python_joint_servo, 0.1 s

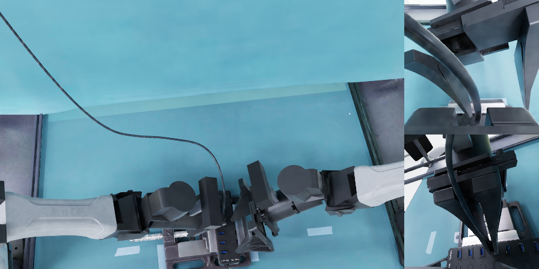R joints -2 88 40 21 -17 14, 8 -53 93, -15 89 -44, 94 -2 -35, 74. L joints 0 104 60 13 7 4, 41 -19 80, -2 -85 -52, -100 2 0, 6. Camera -150 45 963, 42 -5 -91, -12 -99 0
right.servo_j([-0.044, 1.543, 0.702, 0.361, -0.294, 0.247])
right.gripper.move(0.074)
left.servo_j([0.007, 1.817, 1.045, 0.223, 0.122, 0.071])
left.gripper.move(0.006)

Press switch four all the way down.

right.servo_j([-0.043, 1.549, 0.704, 0.361, -0.293, 0.244])
left.servo_j([0.006, 1.844, 1.028, 0.173, 0.120, 0.071])
left.gripper.move(0.000)
